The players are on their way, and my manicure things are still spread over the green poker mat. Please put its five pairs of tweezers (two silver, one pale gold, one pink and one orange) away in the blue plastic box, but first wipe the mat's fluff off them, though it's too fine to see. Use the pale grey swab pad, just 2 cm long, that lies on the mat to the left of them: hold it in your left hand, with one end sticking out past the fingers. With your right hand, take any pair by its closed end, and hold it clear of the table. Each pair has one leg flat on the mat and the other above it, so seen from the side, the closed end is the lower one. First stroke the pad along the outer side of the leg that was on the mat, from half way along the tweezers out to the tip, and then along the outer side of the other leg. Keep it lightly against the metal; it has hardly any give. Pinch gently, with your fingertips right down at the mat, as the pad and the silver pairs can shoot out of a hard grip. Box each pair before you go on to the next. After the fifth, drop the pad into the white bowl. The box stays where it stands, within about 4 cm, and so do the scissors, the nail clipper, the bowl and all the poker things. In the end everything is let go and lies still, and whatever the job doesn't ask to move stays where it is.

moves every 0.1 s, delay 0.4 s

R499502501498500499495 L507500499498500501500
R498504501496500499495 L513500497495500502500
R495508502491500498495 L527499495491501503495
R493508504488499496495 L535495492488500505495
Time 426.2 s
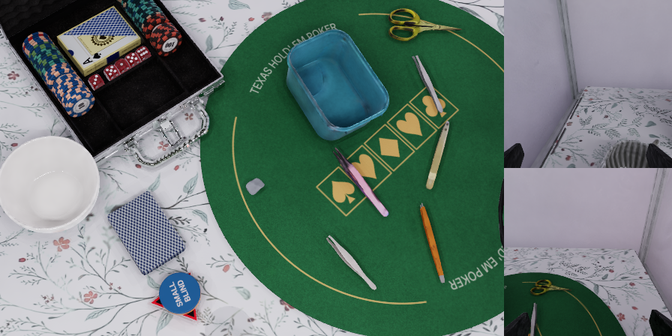C568 R601681352491509599600500509095 L394678349475502597596509525095

R492504506489499496495 L533496493487499506495
R492503509488500495495 L532499495484497507495
R493508508486501495495 L530503495481496508495
R493510507485501494495 L531504494480496508495
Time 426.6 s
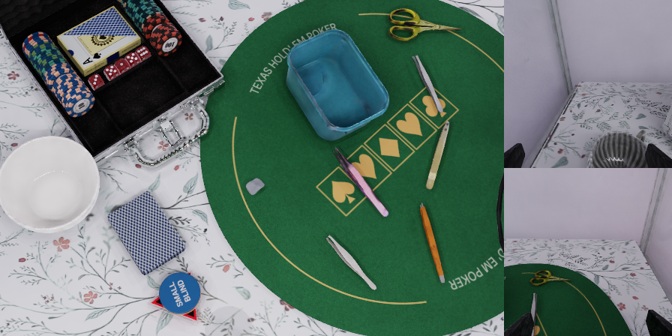C568 R600686351490517598600500510089 L400679347478507597597511521092

R493509507485500494495 L534503492481497507495
R494509507484500494495 L532503490481496507495
R493507507485500494495 L531503489481497507495
R493507506485500494495 L532502489481497507495
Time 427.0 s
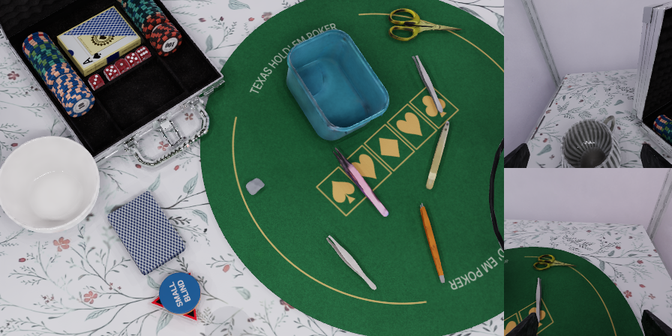C568 R597689352489530595599498512082 L414677345482518597597520515086

R492509505484500494495 L532504488481498508495
R493510505484500494495 L531506488481498508495
R493511505483499494495 L531505487481499508495
R493513504482499494495 L531504487482499508495
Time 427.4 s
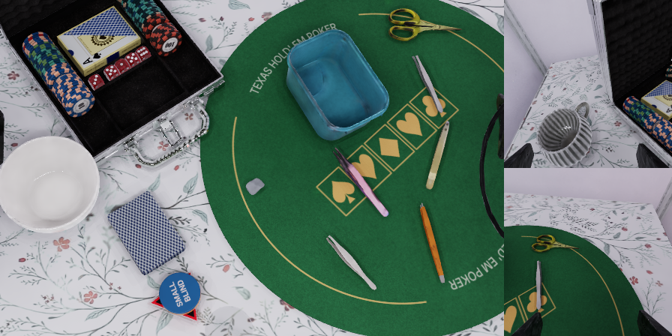C568 R596693354489544589599496514076 L427677343484531594596526508080

R492511503483499494495 L530502487483500507495
R490508504482498494495 L531504486483501507495
R489505504481498494495 L532506486482502507495
R491503504483498494495 L531506487483503506495
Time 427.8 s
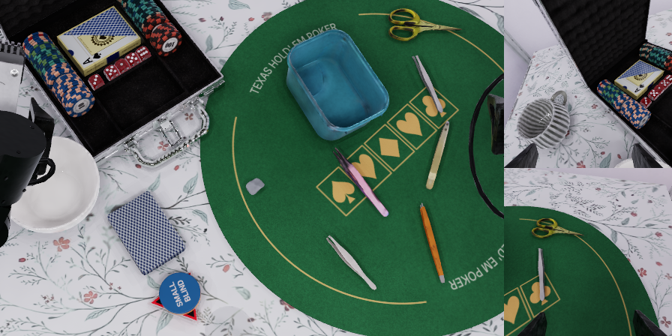C568 R593697355490559580598494517068 L442678341485548586594533498072

R490502502482498494495 L533509486482504506495
R490505499481498494495 L534510484481505505495
R490504499482498494495 L532508486483505504495
R490503499481498495495 L534509485482506504495
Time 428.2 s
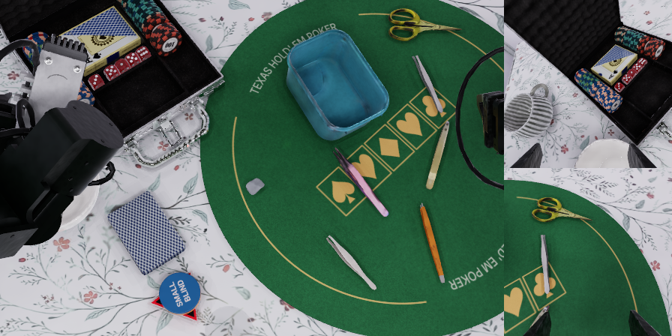C568 R589699357491572569598493520061 L455679338485560579592537489065

R490503498480498494495 L534509484481507504495
R490502498482498495495 L533507486483506504495
R489502497481497495495 L535508485482507504495
R489503495479497495495 L535509483481508504495
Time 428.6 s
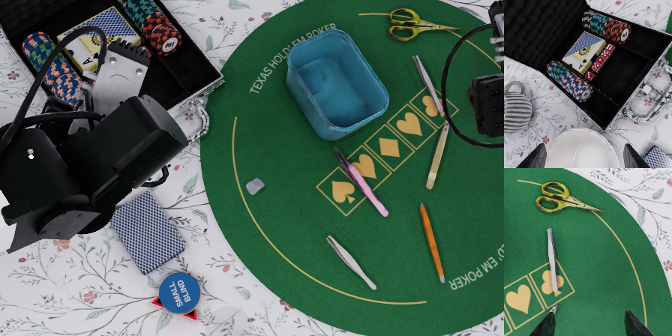C568 R586700358492582556597493524054 L467682336487571569589538477059

R490502496481497495495 L531508484483508503495
R488502496479496495495 L531512483481510503495
R487503492476495495495 L530515482479512504495
R485502494474495496495 L531519484476515504495
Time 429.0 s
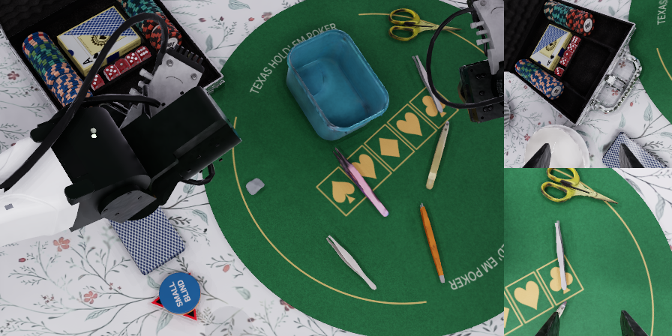C568 R583701360494591541596494528048 L479684334490581558586536465052

R484502491473494496495 L528524483475516503495
R487502485476495497495 L521526482475517503495
R491500481481496497495 L517523482477516502495
R494498480485497498495 L512516486481513501495
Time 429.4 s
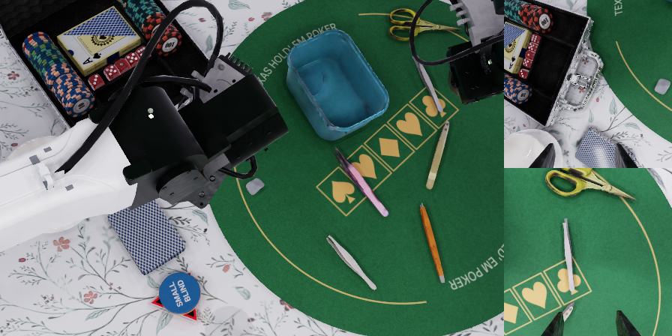C568 R579702363496597525595496531041 L491688332495589545583529452045

R496496484490498499495 L509511490484511500495
R496496489493498499495 L506508492486510500495
R496497491495498499495 L505506493488508500500
R496497493496498499495 L503505494490507500500
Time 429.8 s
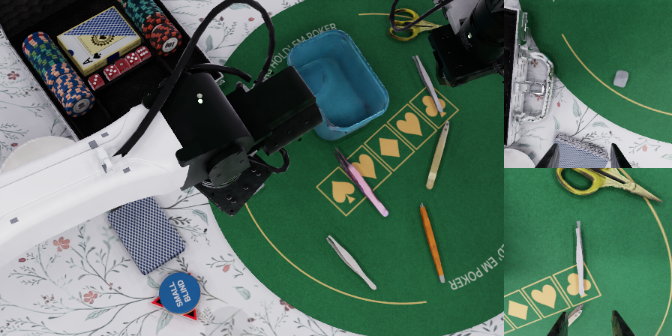C568 R576704364498600508594499534034 L501697328500596527574517436039

R496496495497498499495 L502505494490506501500
R496497496 L500503495492505501500
R498498496 L501502496492505500500
R500500498 L499503495492505501500
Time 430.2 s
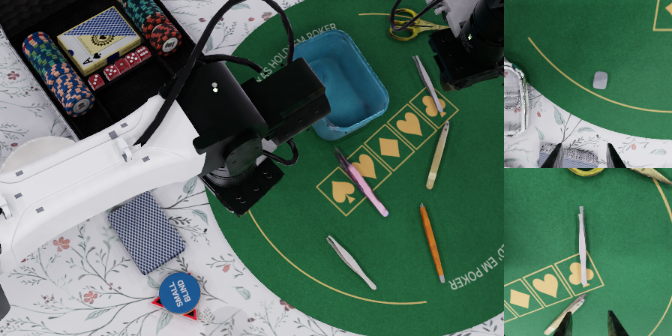C568 R576703362499600503594500535028 L504700327503598517569510429034

L500502496493504500500
L498501498494503500500
L495500497495502501500
L495498498496501501500
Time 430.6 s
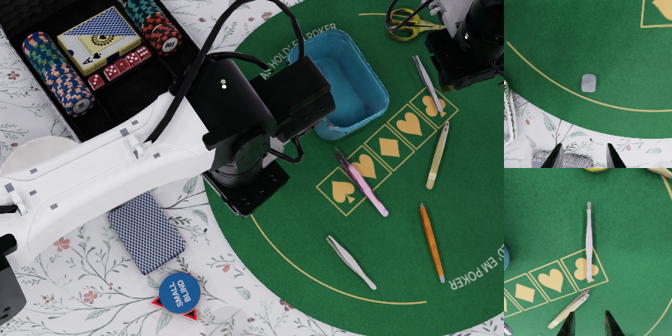C568 R575702361500600501593500536024 L506702326505599511566505425033

L495498498497500501500
L495498499497500501500
L495498499497500501500
L496497499
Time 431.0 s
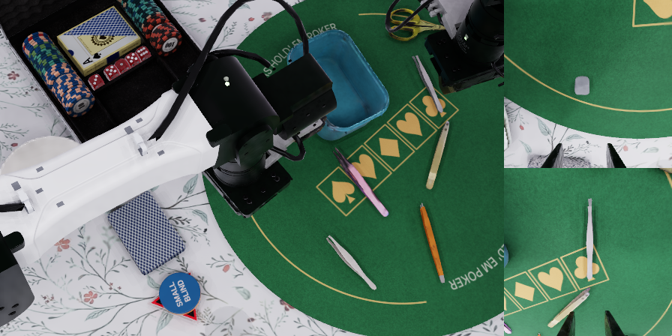C568 R575703361500600500593500537024 L507703325506600507563502423033

L497498499
L498500499
hold
hold
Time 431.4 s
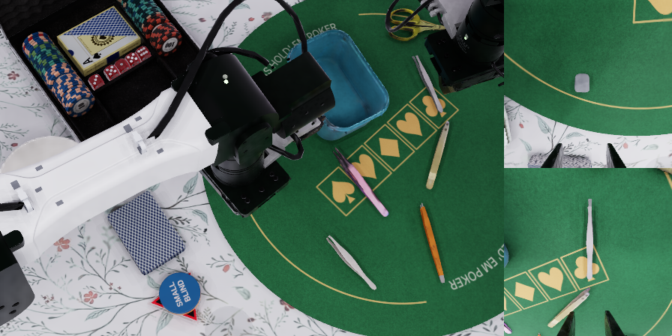C568 R575703361500600500593500537024 L507703325506600506563501423033

hold
hold
hold
hold
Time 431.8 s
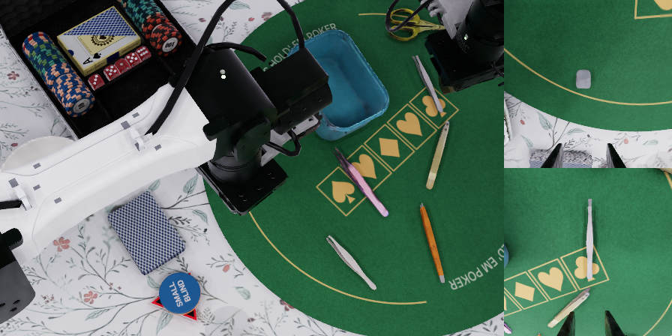C568 R575703361500600500593500537024 L506703325505600504563500423033

R500504500 L503503502
R500509500 L504506504501501499500
R500518500500501501500 L508513508501502499500
R501525499 L510517510502503498500
R502527497 L510517511502503498500
R501524496498502500500 L509515510502502497500
R501519497 L509511510502502497500
R501516496 L510509510502501497500
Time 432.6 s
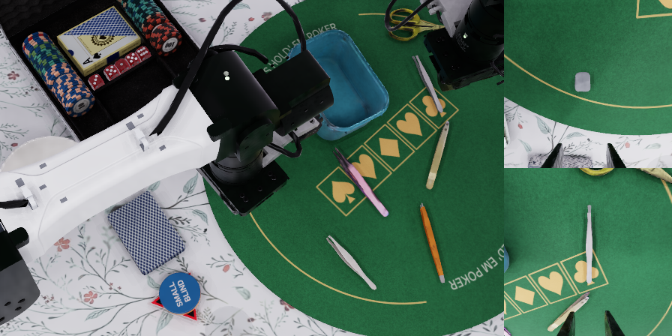C568 R575703362499600502593500537024 L507705326504600504562500422033

R501515495 L509509508502501497500
R501514494 L507506506501501497500
R502513493497502499500 L505505504
R502511492497502499500 L504507504501500499500
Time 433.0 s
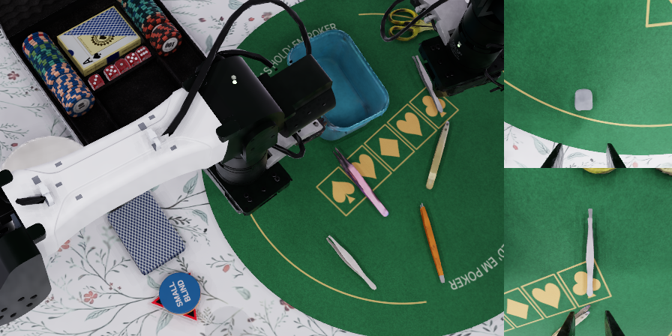C568 R575708362499600502593500537024 L508710327505600504561501421033

R502510492497502499500 L503509503
R502510492497502499500 L502510502
R503510492497502499500 L502508503
R502508493497502499500 L502504503
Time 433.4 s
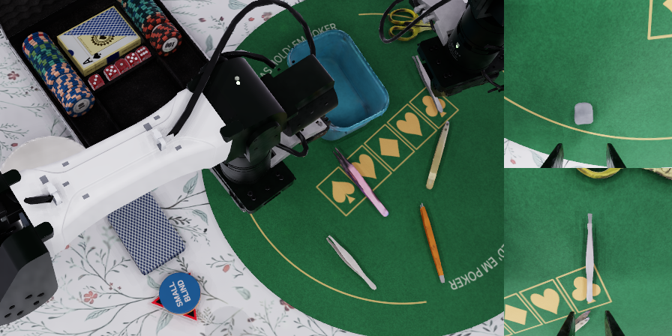C568 R574709363499600503593500537024 L509712329506600505560500420033

R501505496 L502504502
R500502499 L501504502
L500504501
L500504501
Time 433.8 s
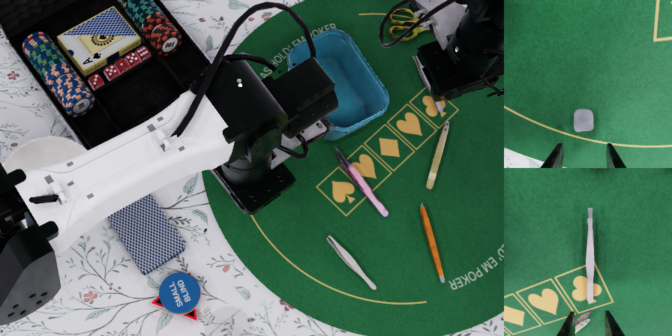C568 R575711361499600501593500536024 L510714329506600504560500420033

L500504501
L499504501
L499503500
hold
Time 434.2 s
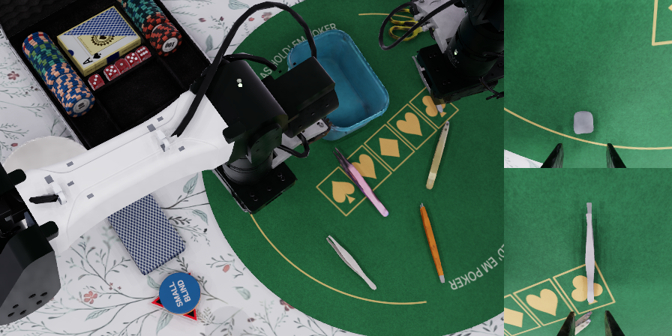C568 R575711361500600500594500535024 L510714329506600505560500420033

hold
L500498501
L499498501
L499498500
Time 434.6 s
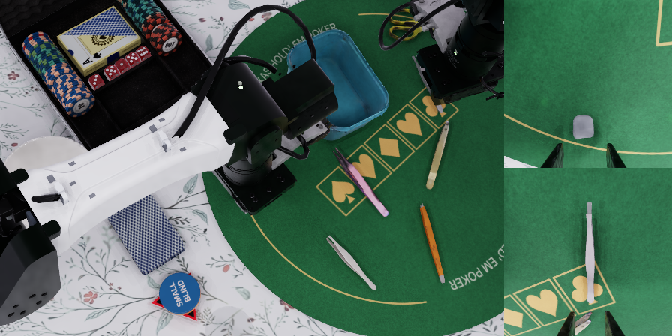C568 R575711361500600500594500535024 L510715329506600505560500420033

L499498500
hold
L500497500
L500497500
L501498501
L501500502
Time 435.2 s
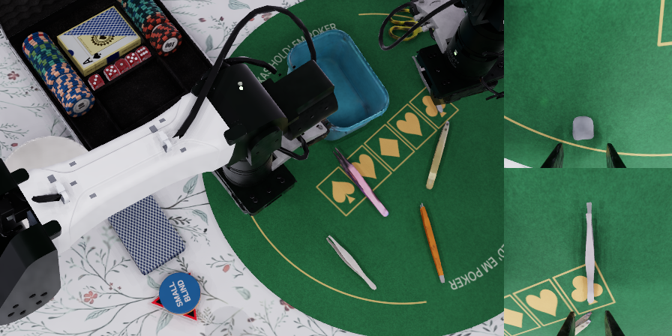C568 R575711361500600500594500535024 L510716329506600505560500420033

L501502502499500500500
L502503502
L502504502
L501507502
L501508502
L501509501499500501500
L500510501
L500510501
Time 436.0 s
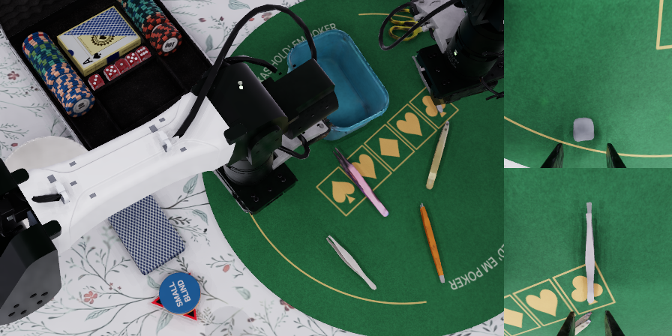C568 R575711361500600500594500535024 L511716330507600505560500420033

L501507502
L502506502
L501506502500500501495
L501506502500500501495
L502506502500500500495
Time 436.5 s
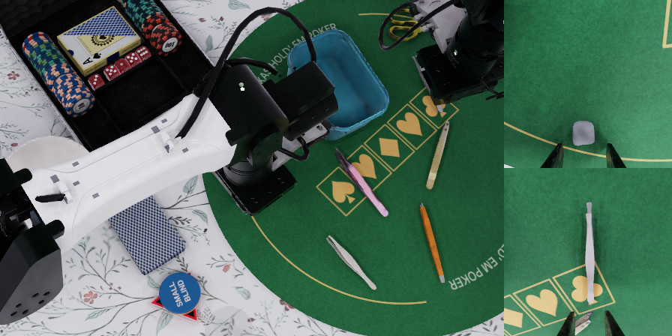C568 R575711361500600500594500535024 L510717329506600504560500420033

L501504501499500500495
L500501501499500500495
L500501501500500500495
L499501499499500501495
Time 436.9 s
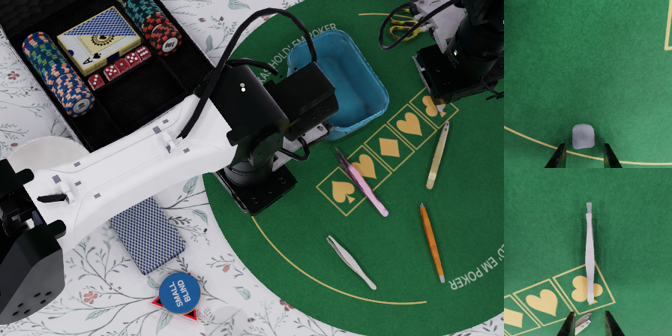C568 R575711361500600500594500535024 L510717330506600504560500420029

L499501498499501501495
L499501498499501501495
L499501498499501501495
L499501498499500501495
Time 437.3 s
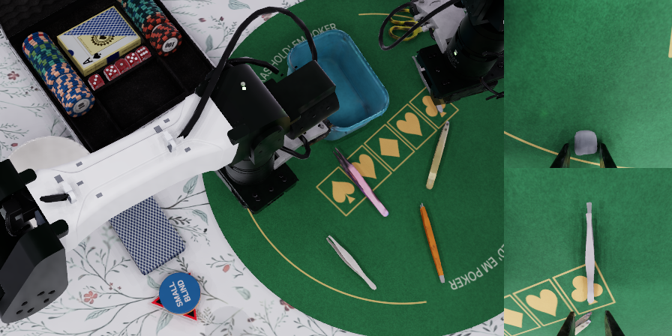C568 R575711361500600500594500535024 L511718330506600505560500420022

L499501498500500500495
L499501498500500500495
L499501498500500500495
L499501498500500500509
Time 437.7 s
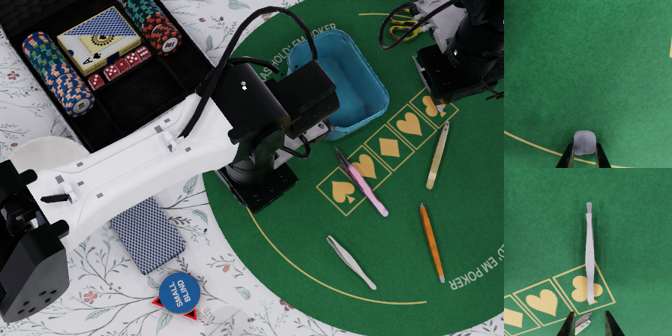C568 R575711361500600500594500535024 L511718331506600505560500420017

L499501498
L499500498
hold
L499497498
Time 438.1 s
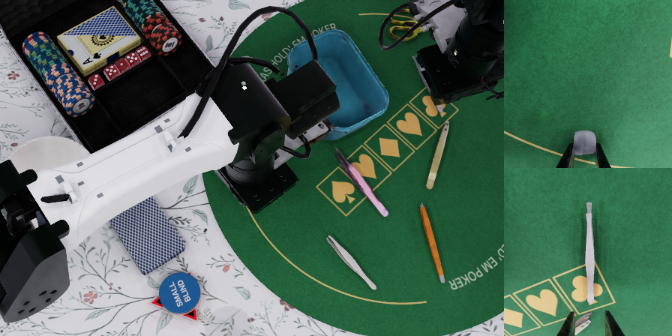C568 R575711361500600500594500535024 L511718331506600505560500420017

L499494498
L499491499500500500500
L499488499
L499483498501500499500
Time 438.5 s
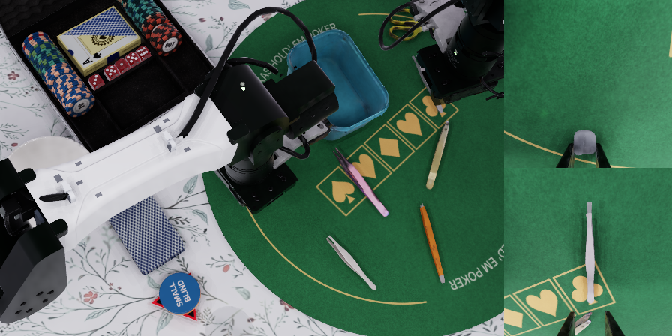C568 R575711361500600500594500535024 L511718331506600505560500420017

L499479498
L499479498
L500479499
L501479500502500497500
L501479500502500497500
L501480500502500497500
L504479502502500496500
L505480503502500496500
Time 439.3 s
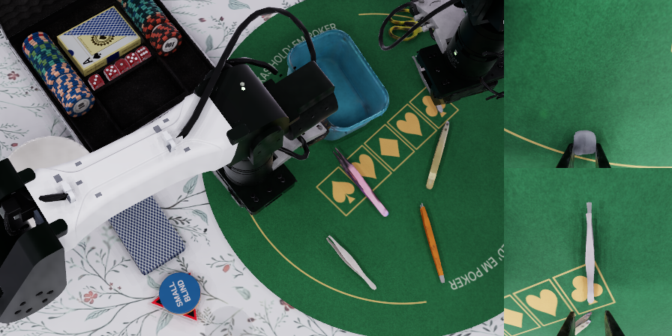C568 R575711361500600500594500535024 L510718330505600504560500420017

L505482502502500496500
L505485503502500497500
L505489503502500497500
L504494502
